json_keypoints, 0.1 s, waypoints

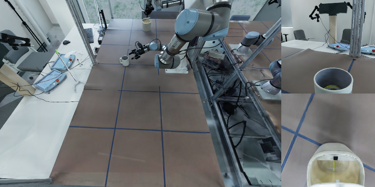R 352 -813 203, 8 -15 -99, 90 44 0, 1. L 543 -34 97, 88 39 -26, 41 -91 0, 88. Camera 376 1122 1023, 2 -57 -82, -100 -4 0
{"right": {"points": [342.9, -794.9, 320.8, 342.9, -817.9, 202.6, 361.8, -808.6, 202.6]}, "left": {"points": [437.5, -80.7, 128.8, 565.1, -82.7, 97.1, 521.4, 15.6, 97.6]}}

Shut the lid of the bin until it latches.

{"right": {"points": [337.7, -787.4, 302.1, 338.2, -812.0, 184.1, 357.7, -802.5, 184.2]}, "left": {"points": [438.2, -82.0, 130.0, 565.7, -83.4, 97.9, 521.5, 14.7, 98.3]}}
